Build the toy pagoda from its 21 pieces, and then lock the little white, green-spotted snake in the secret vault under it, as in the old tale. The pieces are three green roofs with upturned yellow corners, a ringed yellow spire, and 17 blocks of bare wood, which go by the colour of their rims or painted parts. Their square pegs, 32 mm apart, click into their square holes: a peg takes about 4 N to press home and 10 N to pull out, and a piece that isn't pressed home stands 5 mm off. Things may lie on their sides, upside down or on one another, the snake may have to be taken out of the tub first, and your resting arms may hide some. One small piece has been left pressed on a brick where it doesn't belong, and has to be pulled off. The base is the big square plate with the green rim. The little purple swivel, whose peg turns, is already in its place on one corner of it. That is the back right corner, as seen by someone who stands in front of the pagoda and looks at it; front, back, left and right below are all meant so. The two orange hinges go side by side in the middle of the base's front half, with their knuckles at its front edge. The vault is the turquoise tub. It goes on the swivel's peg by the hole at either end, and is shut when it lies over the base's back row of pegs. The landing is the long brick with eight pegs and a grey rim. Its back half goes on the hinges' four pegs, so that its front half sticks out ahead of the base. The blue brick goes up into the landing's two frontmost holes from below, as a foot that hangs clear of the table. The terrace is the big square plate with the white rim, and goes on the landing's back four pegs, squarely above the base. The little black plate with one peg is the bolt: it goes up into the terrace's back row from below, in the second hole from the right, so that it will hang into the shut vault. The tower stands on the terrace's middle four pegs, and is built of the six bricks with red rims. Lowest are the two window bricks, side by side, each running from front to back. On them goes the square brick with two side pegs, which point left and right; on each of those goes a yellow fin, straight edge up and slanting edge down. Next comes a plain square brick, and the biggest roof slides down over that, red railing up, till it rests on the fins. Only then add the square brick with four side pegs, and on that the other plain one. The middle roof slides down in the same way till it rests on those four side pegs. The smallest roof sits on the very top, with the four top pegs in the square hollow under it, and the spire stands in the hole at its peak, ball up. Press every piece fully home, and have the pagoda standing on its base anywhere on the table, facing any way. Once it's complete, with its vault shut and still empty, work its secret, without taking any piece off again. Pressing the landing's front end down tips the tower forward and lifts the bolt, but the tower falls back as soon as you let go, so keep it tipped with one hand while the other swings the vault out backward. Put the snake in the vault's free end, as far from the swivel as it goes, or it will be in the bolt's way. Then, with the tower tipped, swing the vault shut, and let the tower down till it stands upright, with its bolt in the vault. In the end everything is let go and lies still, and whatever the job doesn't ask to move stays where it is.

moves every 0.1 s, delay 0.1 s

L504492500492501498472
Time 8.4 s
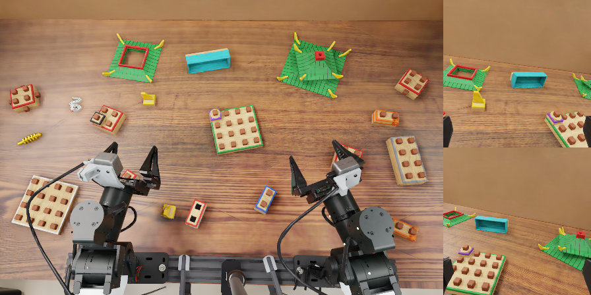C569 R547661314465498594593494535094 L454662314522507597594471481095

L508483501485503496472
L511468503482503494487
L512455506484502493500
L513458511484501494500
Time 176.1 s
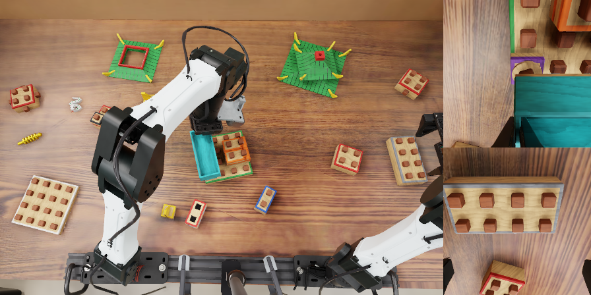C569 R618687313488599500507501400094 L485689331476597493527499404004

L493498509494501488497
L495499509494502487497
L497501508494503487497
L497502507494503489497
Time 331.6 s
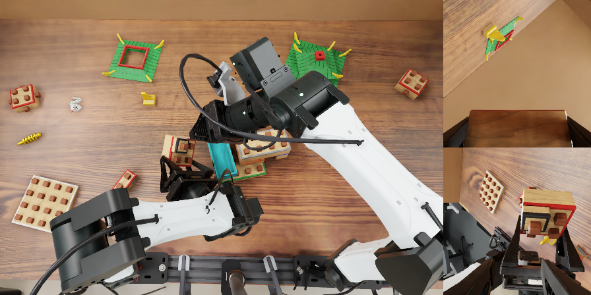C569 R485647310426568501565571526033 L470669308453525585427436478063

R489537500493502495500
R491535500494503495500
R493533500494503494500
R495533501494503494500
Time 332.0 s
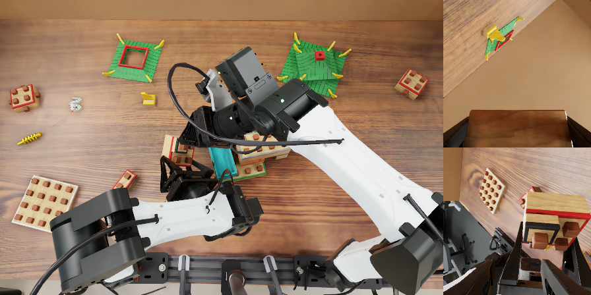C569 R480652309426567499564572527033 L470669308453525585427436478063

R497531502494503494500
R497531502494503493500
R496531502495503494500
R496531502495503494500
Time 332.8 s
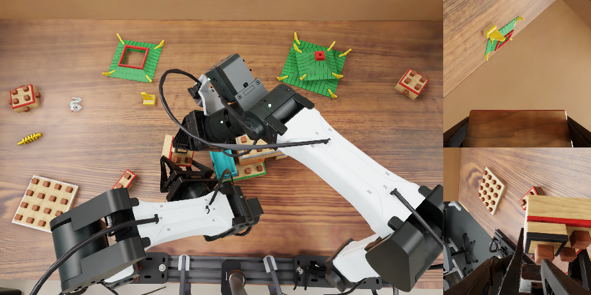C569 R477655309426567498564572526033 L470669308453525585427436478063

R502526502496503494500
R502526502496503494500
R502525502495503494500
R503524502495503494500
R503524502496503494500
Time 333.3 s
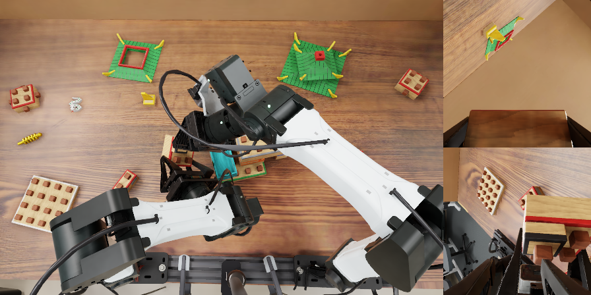C569 R477656309426567498565572525033 L470669308453525585427436478063

R502524502496503494500
R502524502496503494500
R503524502495503494500
R503524502495503494500
R503524502496503494500
R503524502496502494500
R503524502495503494500
R503524502496502494500
R503523502496502494500
R502524502496502494500
R502524502496502494500
R503524502496502494500
R503523502496502494500
R503524502496502494500
R502523502496502494500
R502524502496502494500
R502523502496502494500
R503523502496502494500
R503524502496502494500
R502523502496502494500
R502524502496502494500
R502523502496502494500
R503523502496502494500
R502523502496502494500
R502523502496502494500
R503523502496502494500
R502523502496502494500
R502523502496502494500
R502523502496502494500
R502523502496502494500
R503523502496502494500
R503520502496502495500
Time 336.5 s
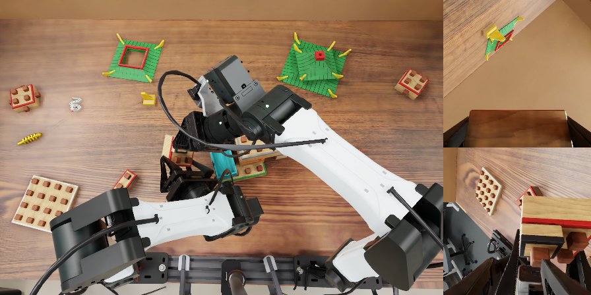C569 R477657309427568498565571525033 L470670308453526584427436478063

R503518501496502496500 L501499501
R503518501497502496500 L501498501
R503518501497502496500 L501498501
R503518501496502496500 L501498501
R503518501496502496500 L501498502
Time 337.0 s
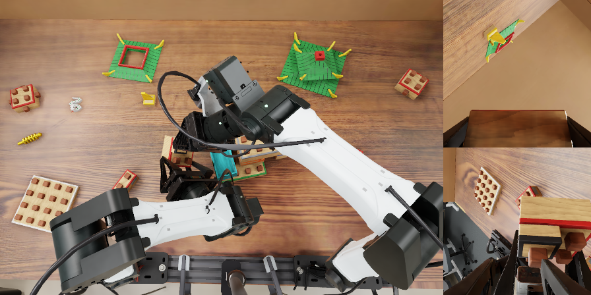C569 R477657309427568498566571524033 L470670308452526584426436478063

R503518501497502496500 L501498502
R503518501497502496500 L501498501
R503518501497502496500 L501498502
R503517501497502496500 L501498502
R503517501497502496500 L501498502
R503516501497502496500 L502497502502502501490
R503515501497502496500 L502496502503502501490
R503515501497502496500 L502496502503502501490
R503515500497502496500 L502496502503502501490
R503515500497501496500 L502496503503502501490
R503514500497501496500 L502496503503502501490
R503514500497501496500 L502496502502502501490
R503514501497501496500 L502496502502502501490
R503514501497501496500 L502496502503502501490
R503514501497501496500 L502496502503502501490
R503514501497501496500 L502497503503502501490
R503514501497502496500 L502497503502502501490
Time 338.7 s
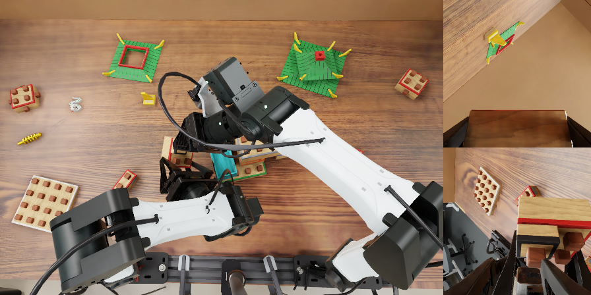C569 R476658309427568498566571524033 L470670307452527583426436479063

R503514501497501496500 L502496503503502501490
R503513500497501497500 L502496503503502501490
R503513500497501497500 L502496503503502501490
R503513500497501497467 L502495503503502501490
R503513501498501496467 L502495503503502501490
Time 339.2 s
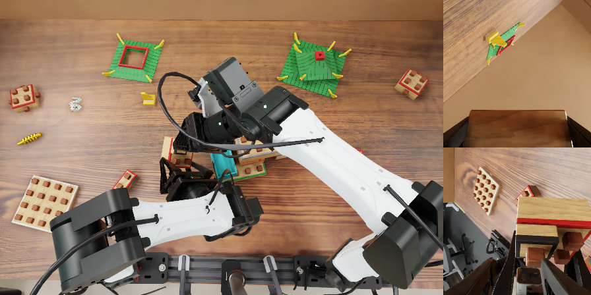C569 R477659309428569498567570523021 L469671307452528583426436478063

R498506499498500499490 L502495503503503502490
R497504498 L503495503503503502490
R497504498 L503495503503503502490
R497504498 L503495503503503502490
R497504498 L503495503503503502490
R497504498 L503495503503503502490
R497504498 L503495503503503502490
R497504498 L503495503503503502490
R497504498 L503495503503503502490
R497504498 L502495503503503502490
R497504498 L502495503503503502490
R497504498 L502495503503503502490
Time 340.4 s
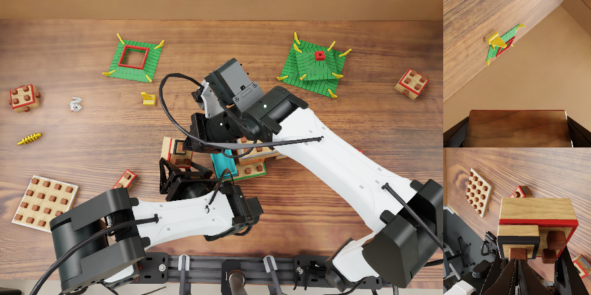C569 R478661310430571499569569521000 L469671307451528583426436478063

R502499498 L502495503503503502490
R506494498 L502495503503502502490
R505494498499499501531 L502495503503502502490
R504494499499499501531 L502495502502502502490
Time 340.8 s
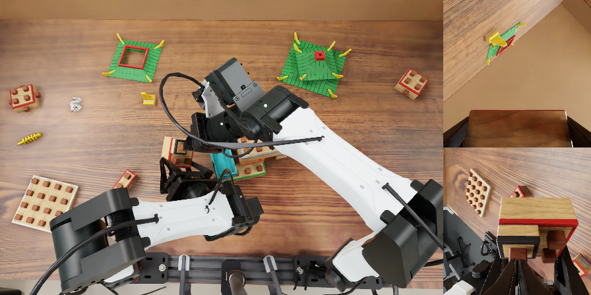C569 R479661310430572498570569520006 L470671308452527583426437478063

R502494498500498502518 L501496501
R499493498501497503500
R499492499501498503500 L496506497496497499490
R499492499501498503500 L495507497495497499490
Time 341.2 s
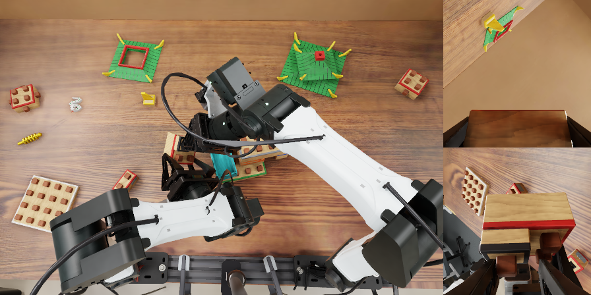C569 R480661309431572498571568519030 L471668309455521587426436478063

R499492499501498503500 L495507496495497499490
R499492499501498503500 L495507496495497499490
R499493499501498503500 L495507496495497499490
R499493499501498503500 L495507496495497499490
R499493499501498503500 L495508496495497499490
R499493500501498503500 L495508496495497499490
R499493500501498503500 L495508496495496499490
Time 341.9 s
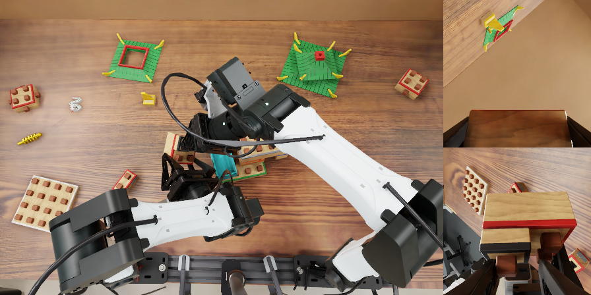C569 R480661309431572497570568519030 L471667309456521587426436478063

R499493500 L495508496495496499490
R500493500 L495508496495496499490
R500494501 L495509496495496499490
R500494501 L495509496495496498490
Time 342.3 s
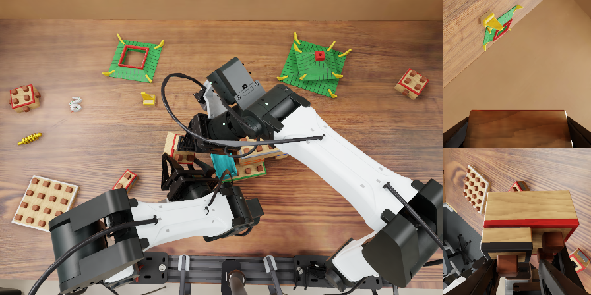C569 R480661309430572496570569520030 L471667309456521587427436478063

R500494501 L495509496495496498490
R500494501 L495509496495496499490
R500494501 L495509496495496498490
R500494501 L495509496495496498490
R500494501 L495509496495496498490
R500495500 L495509496495496498490
R500495501 L495510496494496498490
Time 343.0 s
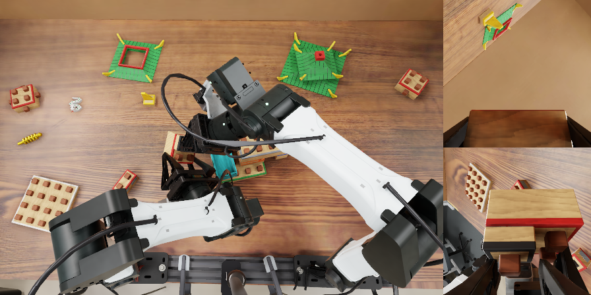C569 R480661308430571495569569521030 L471667309456520588427436478063

R500495501 L495510496494496498490
R500495501 L495510496494496498490
R500495501 L495510496494496498490
R500495501 L495510496494496498490
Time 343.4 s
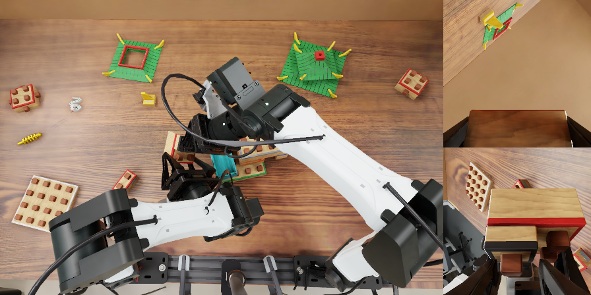C569 R480661308430571495569570521030 L471667309456520588427436478063

R500495501 L494509495495496498490
R500496501 L494509495495496498490
R500496501 L494509495495496498490
R500496501 L494509495495496498490
R500496501 L494509496495496498490
R500496501 L495509496495496499490
R500496501 L495507496496497499490
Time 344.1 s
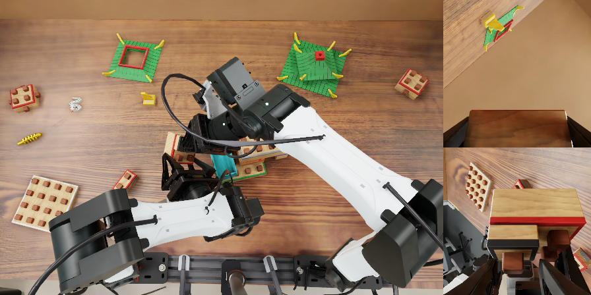C569 R480661308430571495569570521030 L471668309456521587426436478063

R500496501 L496506497496497499490
R500496501 L497506497497497499490
R500496501 L497506498497497499490
R500496501 L497506498497498499490
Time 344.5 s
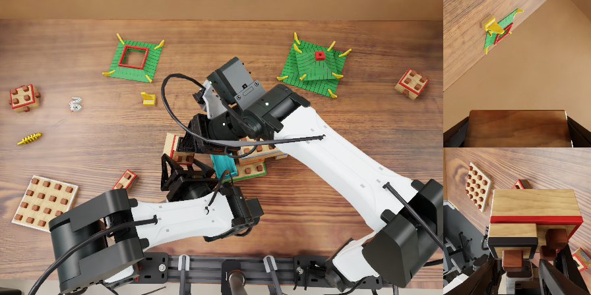C569 R480661308430571495569570521030 L471668309455522586427435478063

R500496501 L498506498497498499490
R500497501 L497506498497498499490
L497505498497498499490
L497505498497498499490
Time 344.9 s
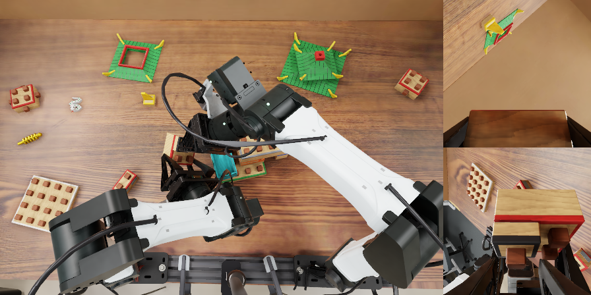C569 R479660308429571496568570521030 L471668309455522586427436478063

L497505498497498499490
L497505498497498499490
L497505498497498499490
L498505498
L498503499
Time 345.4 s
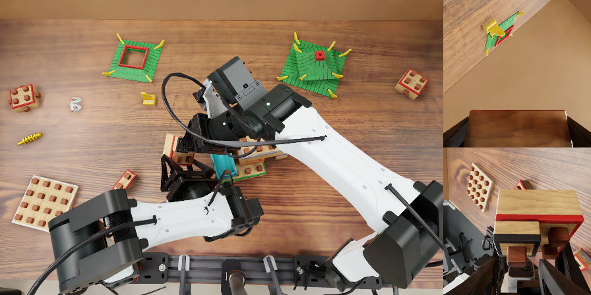C569 R479660308429571496568570521030 L471669308454524586426436478063

L499502499
hold
hold
R498502501500502499500
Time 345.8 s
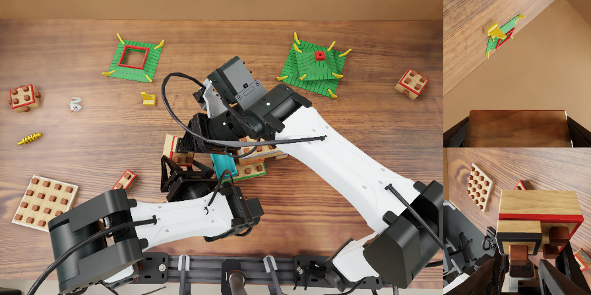C569 R479660308429570496568570521030 L470669308454525585426436479063

R496504502500504498500
R495506501499505497500
R497507500499504497500
R497507498499502497500
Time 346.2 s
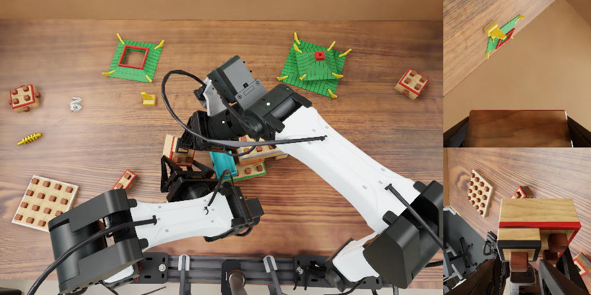C569 R479660310429571499569570519030 L470669308454525585426436479063

R498507497
R498506496
R498506496
R497506495
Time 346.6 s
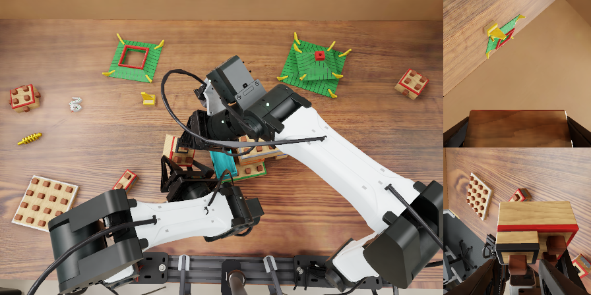C569 R479660311430571500570569519030 L470669308454525585426436479063

R497506495
R497506495
R498506496
R498506496
R498506497
R498506497
R498505497
R499505497
R499505497
R498506497
R499506497
R499506497
R499506497
R499505497
R499506497
R499505498
R499505498
R499505498
R499505498
R499505498
R499505498
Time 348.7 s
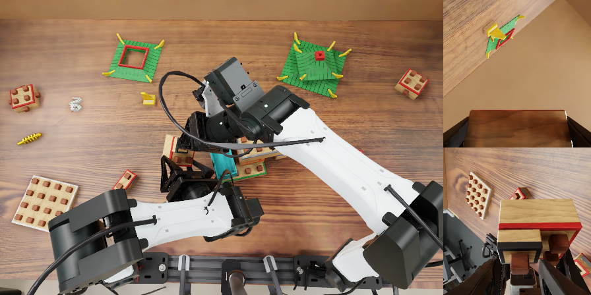C569 R479660310430571500570569519030 L470669308454525585426436479063

R500505499
R500505500
R500505500
R501505500499500499470
R501505500499500499470
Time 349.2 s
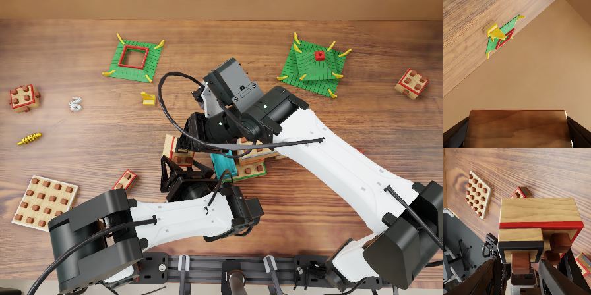C569 R478660310430572500571568519021 L470669308454525585426436479063

R500504499498500500488
R500504500498500500488
R500504500498500500488
R500504499
R500504500
R500504500
R500504499
R500504500
R500504500
R500504500
R500504500
R500504500
R500504499
R500504500
R500504500
R500504500
R500504500
R500504499
R500504499
R500504499
R500504499
R500504499
R500504500
R500504499
R500503499
R500503499
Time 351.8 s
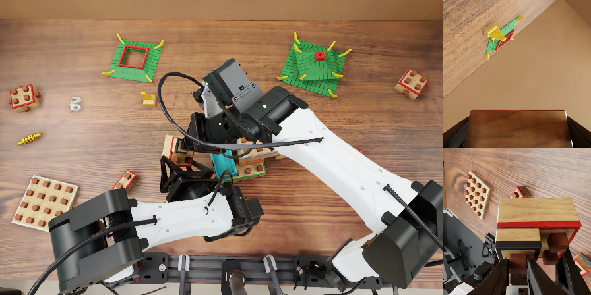C569 R478660310431572500571568518012 L470669308453525585426436479063

R500503499
R500498496499499501490 L496504499499498500490
R501494494499498502490 L492508497496496500490
R501490493499498503490 L490511496495494500490
R501487491499498504490 L488513494494493500490
R501485490498497505490 L486515493493492500490
R501484490498497505490 L486514494493493499490
R501482489498497505490 L484516493492492499490
R501479487498496506490 L482518491491491499490
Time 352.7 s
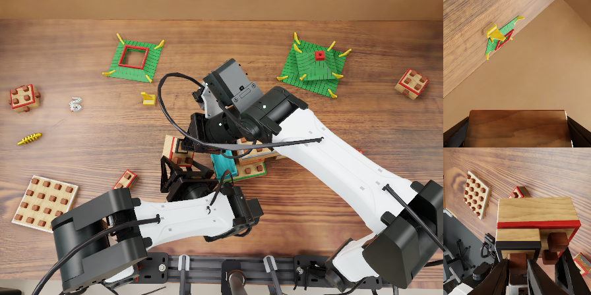C569 R479661310431572500571568519012 L470670308453525585427435478063

R501477486498496507490 L480519490489489499490
R501475485498496507490 L479521490488488499490
R501476484498496507490 L479521490488488499490
R501475485498496507490 L479521490488489498490
R501475485498496507490 L479521489488489499490
R501475485498496507490 L479521489488489499490
R501475485498496507490 L479521489488488499490
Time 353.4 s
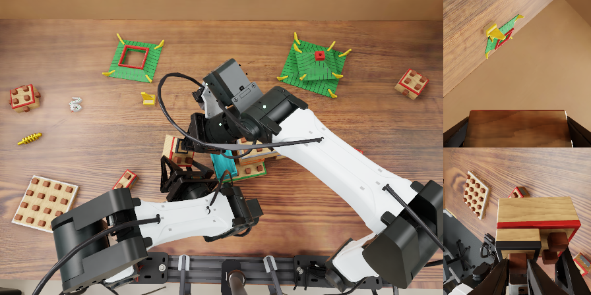C569 R479661310431572500571568519012 L470670308454524585427435478063

R501475485498496507490 L479521489488488499490
R501475485498496507490 L479521489488488498490
R501475486498496507490 L479521489488488498490
R502473485499495509490 L477523488487487499490
R502471483499494510490 L475525487486486499490
R503471481498494510490 L475525487486486498490
R503469480499493511490 L473527485485485498490
R504467478499492512490 L471529484484484498490
R505466478500492512490 L472528484484484498490
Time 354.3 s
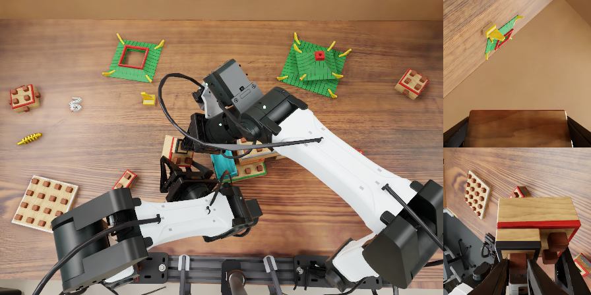C569 R478661309430571499570569519012 L469670308453525585428434478063

R504467481501493511490 L476525486486485497490
R504481491502496506490 L492511492493493497490
R504493497502498502490 L495505495496495498490
R505495499 L496503497498496498490
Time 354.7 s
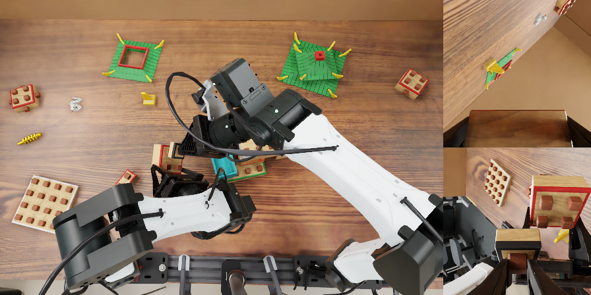C569 R478653304424564494562576521012 L463676305443534575430432478063

R505496500 L496502497499497498490
R505496500 L497501498499497498490
R505496500 L497501498499497498490
R505496500 L497501498499497498490
R505496500 L497501498
